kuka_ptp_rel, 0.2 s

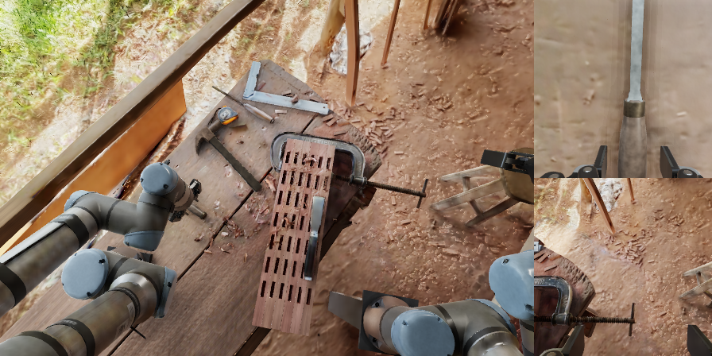R joints -73 -54 -113 -77 82 16, 376 -460 413, 45 0 -89, -1 -100 -1, 87. L joints -94 -74 -154 -43 90 -71, 233 248 27, 0 0 -100, 92 -40 0, 49. Camera 80 -26 1013, 28 5 -96, 18 -98 0

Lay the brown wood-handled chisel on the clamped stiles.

R: GRIP(87.6)
L: PTP_REL {A1 0.01, A2 -0.47, A3 -0.17, A4 0.64, A5 0.00, A6 0.01}
L: GRIP(49.0)
